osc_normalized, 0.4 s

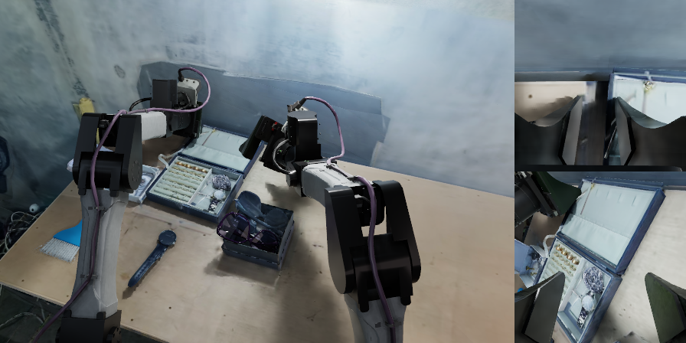R 522 137 110, 62 68 -38, 40 -69 -60, 87. L 635 381 34, 84 2 -53, 2 -100 -1, 35. Camera -85 -79 717, 65 24 -72, 34 -94 0

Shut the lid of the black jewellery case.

[0.043, 0.067, -0.113, 0.005, 0.007, 0.004, -1.00, -0.002, -0.003, -0.019, -0.006, 0.002, -0.002, 0.18]
